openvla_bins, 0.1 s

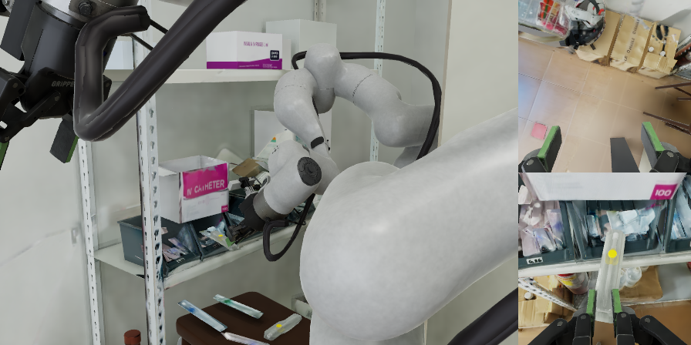R -69 182 1327, -54 55 64, 69 -15 71, 22. L -241 -7 505, -45 84 31, 34 -16 93, 91. Camera 1265, 0 -98 -21

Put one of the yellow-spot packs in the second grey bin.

123 126 136 128 128 129 0 128 128 128 128 128 128 254
